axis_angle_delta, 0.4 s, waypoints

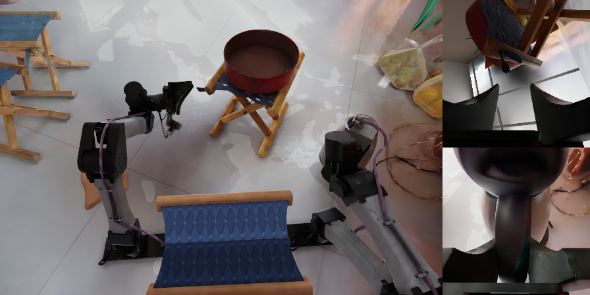R 209 -392 209, 68 -65 -34, -67 -74 8, 33. L 475 100 267, 9 -99 4, 57 2 -82, 51. Camera -141 16 850, 52 -2 -85, -6 -100 -2

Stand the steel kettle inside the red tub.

right position: -0.1 -0.9 3.9; rotation: -0.12 -0.87 -0.48 7.0; gripper: 0.0
left position: 0.0 0.0 0.0; gripper: 5.2
